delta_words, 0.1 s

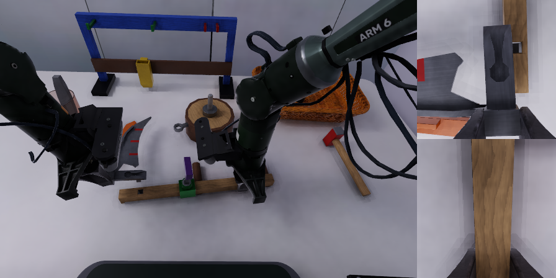R 83 420 247, 0 100 -3, -14 3 99, 20. L -179 367 228, 28 96 0, 15 -4 -99, 24. Camera 439, 2 76 65, 100 -3 0

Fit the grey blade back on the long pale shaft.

R right 1 down 1 near 2 tipaway 0 close 20 L down 3 near 11 cw 1 tipright 1 close 24
